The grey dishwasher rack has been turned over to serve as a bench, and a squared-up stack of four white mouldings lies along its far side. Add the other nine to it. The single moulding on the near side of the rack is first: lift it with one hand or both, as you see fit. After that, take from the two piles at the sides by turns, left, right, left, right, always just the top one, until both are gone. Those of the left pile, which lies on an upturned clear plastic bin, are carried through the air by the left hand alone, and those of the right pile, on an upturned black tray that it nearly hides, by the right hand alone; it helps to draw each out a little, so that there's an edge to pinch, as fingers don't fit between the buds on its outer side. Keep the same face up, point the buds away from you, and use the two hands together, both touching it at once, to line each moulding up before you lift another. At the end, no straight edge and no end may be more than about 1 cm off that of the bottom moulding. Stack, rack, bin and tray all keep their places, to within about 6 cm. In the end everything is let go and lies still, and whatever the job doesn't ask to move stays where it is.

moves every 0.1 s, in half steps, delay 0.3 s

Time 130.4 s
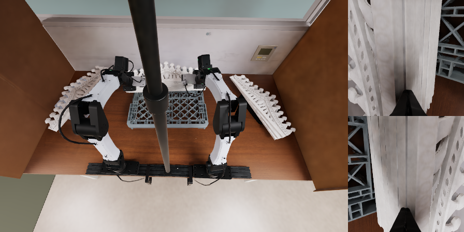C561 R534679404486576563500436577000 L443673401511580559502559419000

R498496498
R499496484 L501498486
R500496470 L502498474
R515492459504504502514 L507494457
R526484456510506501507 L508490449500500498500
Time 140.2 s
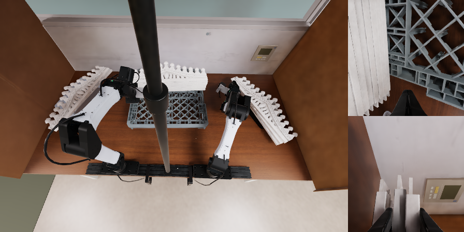C561 R611705431536498593504400496025 L451672378512585552503552415000

R509492491500504494490
R509492491500504494490
R509492491500504494490
R509494491500504494490
R507494491500504494490
R508492495
R504492498
R502490500
R502490500
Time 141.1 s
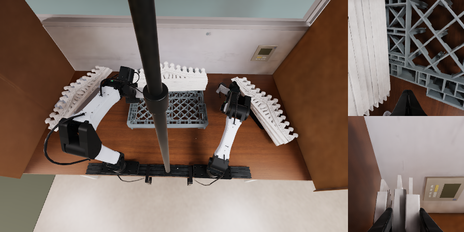C561 R612706430537498593503400496025 L451672378512585552503552415000

R500490500
R500490500
R500490500
R498490502
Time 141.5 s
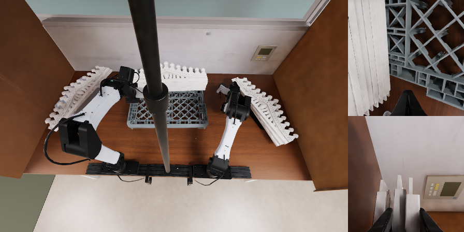C561 R612706430538498592503400496025 L451672378512585552503552415000

R498490502
R498490502
R495490512
R490490521
R485490533
R483488541
R483488541
R473500542
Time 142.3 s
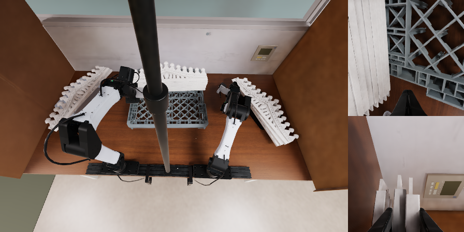C561 R613706430539498592502400497025 L451672378512585552503552415000

R469514539498494500490
R471520538498494500490
R471524536496494500490
R474530530496494500490
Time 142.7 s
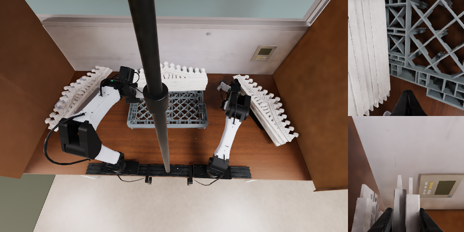C561 R614702433541495591501400494025 L451672378512585552503552415000

R476534526498494500490
R478532524498494500490
R478526522498494500490
R478516520500494500490
